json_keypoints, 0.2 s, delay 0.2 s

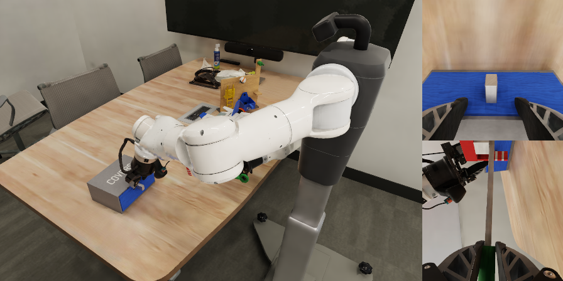R 270 176 110, 46 88 -9, -19 -1 -98, 14. L 519 332 83, 38 2 -93, -5 100 0, 50. Camera -65 823 744, 42 -71 -56, -86 -51 0
{"right": {"points": [214.2, 70.4, 121.6, 272.8, 176.2, 127.0, 266.5, 176.0, 93.7]}, "left": {"points": [473.5, 329.4, 193.7, 516.9, 366.6, 82.6, 520.4, 297.0, 82.5]}}

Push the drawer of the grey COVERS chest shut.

{"right": {"points": [213.3, 68.8, 120.2, 270.8, 174.6, 119.1, 267.1, 174.5, 99.4]}, "left": {"points": [469.1, 328.7, 200.5, 513.0, 365.4, 89.5, 516.4, 296.5, 89.5]}}
